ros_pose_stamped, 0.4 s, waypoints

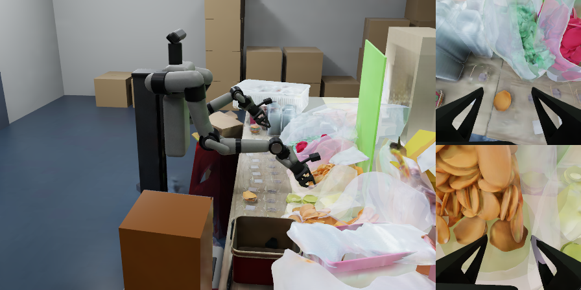R 647 -118 30, 70 6 -71, 9 -100 1, 83. L 447 404 141, 69 12 -71, 17 -99 0, 89. Base. Camera 404 -1853 833, -9 93 -34, 99 10 0
right_pose: {position: {x: 0.6472, y: -0.1179, z: 0.0301}, orientation: {x: -0.925, y: -0.043, z: -0.377, w: 0.013}}
right_gripper: {position: 0.0834}
left_pose: {position: {x: 0.4468, y: 0.4044, z: 0.1406}, orientation: {x: -0.921, y: -0.079, z: -0.379, w: 0.035}}
left_gripper: {position: 0.0891}
base: {forward: 0.0000, left: 0.0000, turn_left: 0.000}

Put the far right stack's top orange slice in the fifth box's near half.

right_pose: {position: {x: 0.6485, y: -0.1170, z: 0.0214}, orientation: {x: -0.925, y: -0.043, z: -0.378, w: 0.014}}
right_gripper: {position: 0.0838}
left_pose: {position: {x: 0.4469, y: 0.4044, z: 0.1405}, orientation: {x: -0.921, y: -0.078, z: -0.379, w: 0.035}}
base: {forward: 0.0000, left: 0.0000, turn_left: -0.001}
